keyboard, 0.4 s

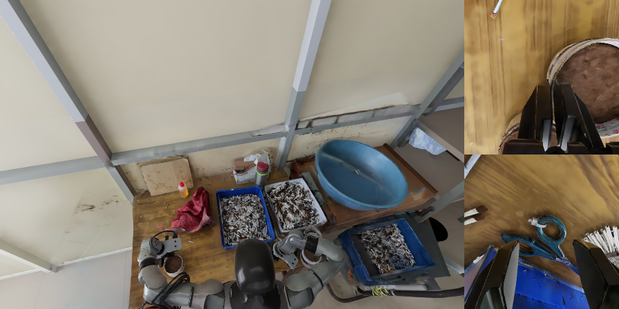R 185 1041 331, -18 97 14, -64 -1 -77, 42. L -270 1026 322, 33 94 10, 23 2 -97, 3. Camera 1079, 0 74 68, 100 0 0

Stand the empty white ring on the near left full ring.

L> a1 w1 x3
